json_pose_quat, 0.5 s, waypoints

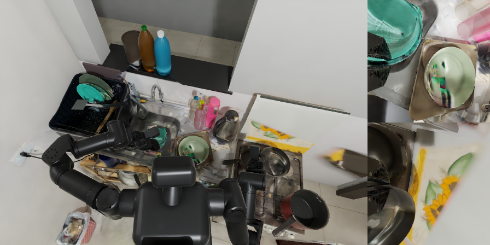R 325 -534 131, 59 -52 -62, -34 -85 40, 9. L 372 104 178, 20 -45 -87, -95 -29 -7, 7. Camera -113 -28 1323, 49 -2 -87, -1 -100 2
{"right": {"position": [0.325, -0.534, 0.131], "rotation": [0.257, 0.895, -0.086, 0.355], "gripper": 0.009}, "left": {"position": [0.372, 0.104, 0.178], "rotation": [0.125, 0.773, -0.581, 0.223], "gripper": 0.007}}

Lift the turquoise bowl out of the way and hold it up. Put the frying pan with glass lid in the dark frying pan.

{"right": {"position": [0.337, -0.395, 0.151], "rotation": [0.219, 0.899, -0.037, 0.378], "gripper": 0.000}, "left": {"position": [0.377, 0.134, 0.180], "rotation": [0.113, 0.794, -0.550, 0.235], "gripper": 0.000}}
